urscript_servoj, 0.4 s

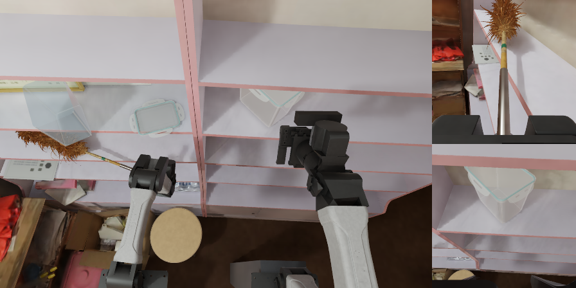R joints 1 71 73 -41 -1 -1, 338 -221 837, 77 2 -64, 3 -100 0, 74. L joints -5 178 83 45 -65 -57, 431 322 316, 36 87 -33, 93 -32 17, 13. Camera 52 -3 1465, 43 -1 -90, 2 -100 2
servoj([0.0099, 1.2475, 1.2685, -0.7172, -0.0133, -0.0127]) # right
rq_move(0) # right
servoj([-0.0938, 3.1130, 1.4532, 0.7927, -1.1286, -0.9970]) # left
rq_move(211) # left

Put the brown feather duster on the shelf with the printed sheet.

servoj([-0.0897, 3.0542, 1.4442, 0.8481, -1.1838, -0.9787]) # left
rq_move(255) # left
